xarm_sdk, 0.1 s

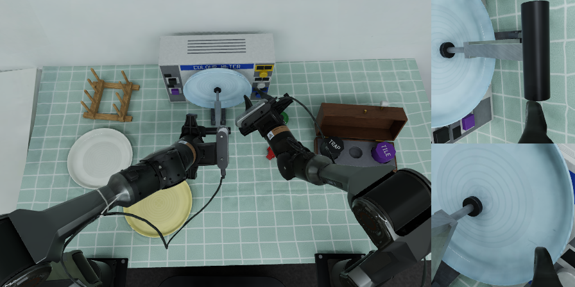R 422 -86 158, 91 34 -22, 40 -79 46, 28. L 303 45 156, 58 -21 -79, -80 4 -60, 39. Camera 3 -5 858, 38 2 -92, 0 -100 -2
right.set_servo_cartesian([422.5, -86.4, 158.3, 116.0, -59.4, 87.5])
right.set_gripper_position(241)
left.set_servo_cartesian([302.7, 45.0, 155.6, -143.0, -8.2, -99.0])
left.set_gripper_position(335)

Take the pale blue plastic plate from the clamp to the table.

right.set_servo_cartesian([425.5, -82.6, 168.8, 113.3, -60.4, 90.3])
right.set_gripper_position(234)
left.set_servo_cartesian([305.5, 38.3, 170.6, -141.9, -11.0, -98.1])
left.set_gripper_position(341)
